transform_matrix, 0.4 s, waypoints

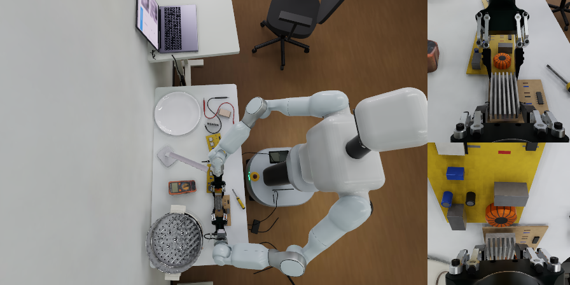R 516 151 31, 2 78 -62, -100 2 0, 44. L 518 211 30, -2 -74 -67, -100 3 0, 44. Camera 544 132 1452, -1 -23 -97, -100 6 0
right matrix: -0.018 -1.000 0.017 0.516 -0.623 0.024 0.782 0.151 -0.782 0.004 -0.623 0.031; gripper: 0.044
left matrix: -0.019 -1.000 -0.022 0.518 -0.668 0.029 -0.744 0.211 0.744 0.001 -0.668 0.030; gripper: 0.044

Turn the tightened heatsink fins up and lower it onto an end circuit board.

right matrix: -0.016 -1.000 0.015 0.516 -0.625 0.022 0.781 0.152 -0.781 0.004 -0.625 0.029; gripper: 0.031
left matrix: -0.026 -0.999 -0.030 0.517 -0.660 0.040 -0.750 0.209 0.751 0.001 -0.660 0.029; gripper: 0.062
